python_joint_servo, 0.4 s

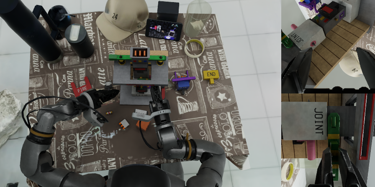R joints -38 -28 64 -36 -89 66 42, 323 -25 204, 97 23 2, -2 1 100, 9. L joints -40 76 -18 -4 37 -55 -26, 308 118 167, 49 -68 -55, 18 69 -70, 59. Camera 103 1 873, 27 2 -96, 1 -100 -2
right.servo_j([-0.659, -0.493, 1.120, -0.625, -1.547, 1.150, 0.739])
right.gripper.move(0.009)
left.servo_j([-0.703, 1.324, -0.322, -0.076, 0.646, -0.967, -0.460])
left.gripper.move(0.059)

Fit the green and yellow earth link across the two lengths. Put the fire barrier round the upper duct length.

right.servo_j([-0.534, -0.426, 1.050, -0.629, -1.268, 1.125, 0.362])
right.gripper.move(0.000)
left.gripper.move(0.060)
